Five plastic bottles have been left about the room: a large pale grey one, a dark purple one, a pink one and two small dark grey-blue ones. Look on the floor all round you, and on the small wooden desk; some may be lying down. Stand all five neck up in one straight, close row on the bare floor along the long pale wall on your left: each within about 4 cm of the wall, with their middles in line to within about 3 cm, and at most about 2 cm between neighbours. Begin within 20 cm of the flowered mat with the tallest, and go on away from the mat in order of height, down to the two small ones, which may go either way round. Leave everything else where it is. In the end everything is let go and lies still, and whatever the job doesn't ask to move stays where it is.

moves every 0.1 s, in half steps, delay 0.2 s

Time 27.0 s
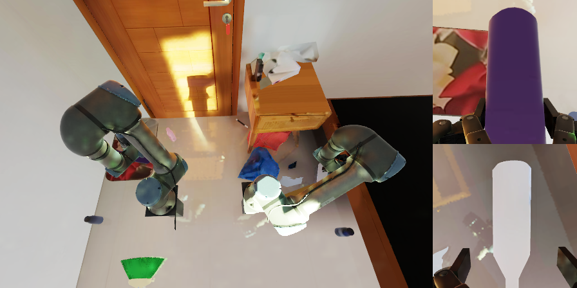C563 R697824356505599516594501467088 L360771368477597496513499401060

L378566423497502520490
L379566421499504522490
L383568417498504526490
L386568414500504528490
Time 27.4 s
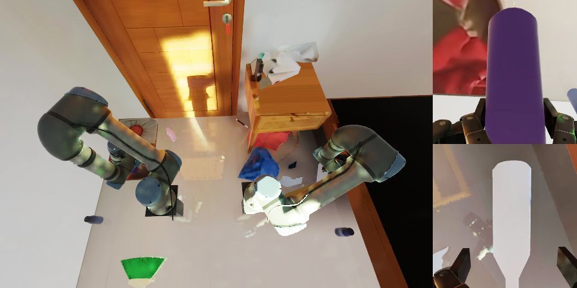C563 R697824356505599516594501467088 L334785353464593494512498401060

L394570409501504533490
L401572406501506536490
L411578404500506542490
L414580402499506548490
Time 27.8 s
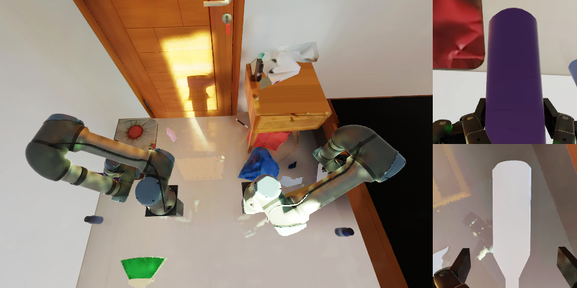C563 R697824356505599516594501467088 L315795339449586495510500400060

L415588406496504550490
L412590412496504550490
L412584438497502536490
L415574459498502524490
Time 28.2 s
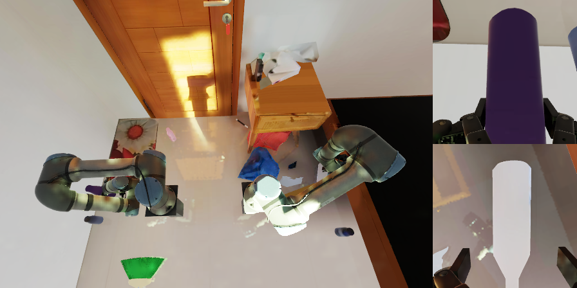C563 R697824356505599516594501467088 L296812320424564497505502400059

L427556485499502508490
L438546493
L460528500
L472518500
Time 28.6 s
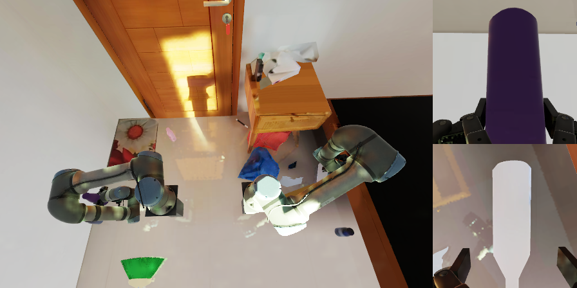C563 R697824356505599516594501467088 L281825313415553497504501400059

L490510500
L498504502
hold
hold
